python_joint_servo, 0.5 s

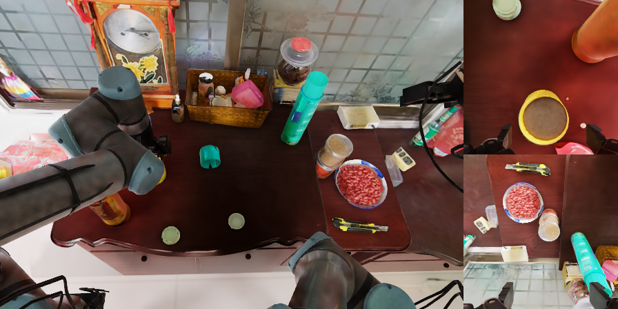R joints 44 -127 110 -95 -71 -42, 372 -422 526, 48 -3 -88, 1 100 -3, 88. L joints 51 -90 124 -126 -90 -39, 417 185 208, 1 0 -100, 0 100 0, 88. Camera -10 14 959, 51 -8 -86, -3 -100 8
right.servo_j([0.763, -2.210, 1.924, -1.665, -1.240, -0.738])
right.gripper.move(0.088)
left.servo_j([0.890, -1.563, 2.172, -2.193, -1.569, -0.678])
left.gripper.move(0.088)

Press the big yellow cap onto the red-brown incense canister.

left.servo_j([0.878, -1.542, 2.184, -2.216, -1.572, -0.689])
